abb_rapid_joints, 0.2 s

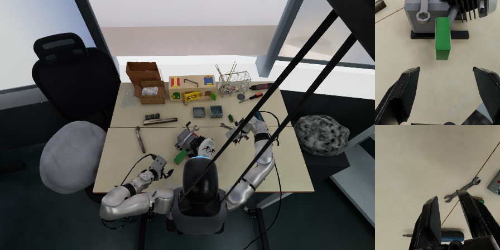R joints -106 -65 99 42 20 -49 74, 343 -196 168, 16 16 -97, 61 76 23, 24. L joints 126 78 94 -59 -78 -6 -5, 177 149 148, 61 -49 -62, -62 -79 1, 63. Camera -153 33 1061, 53 2 -85, 3 -100 -1
T_ROB_R: MoveAbsJ [-106.1,-64.6,99.4,42.0,19.8,-49.4,74.0], vmax, fine, tool0;
T_ROB_R: g_MoveTo 24.0;
T_ROB_L: MoveAbsJ [126.3,77.5,94.4,-58.8,-78.2,-6.2,-5.1], vmax, fine, tool0;
T_ROB_L: g_MoveTo 63.1;

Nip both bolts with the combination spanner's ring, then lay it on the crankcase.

Stop;
